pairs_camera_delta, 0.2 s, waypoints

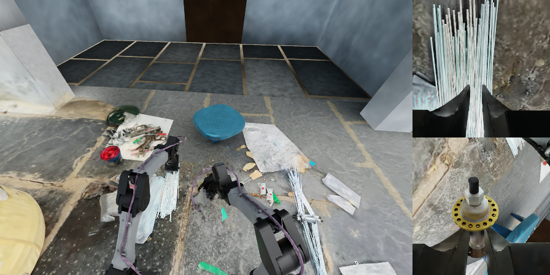R 1 220 844, -55 21 81, -57 -80 -19, 17. L -188 201 975, -1 43 90, 100 -5 4, 14. Camera 876, 0 -70 -71

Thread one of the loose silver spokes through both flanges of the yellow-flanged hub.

R: position x=-1 y=-16 z=-29 rotation rx=+7.0 ry=-6.5 rz=+8.5 grip=-17 | L: position x=+3 y=+4 z=+1 rotation rx=-0.4 ry=-0.2 rz=+0.2 grip=+1
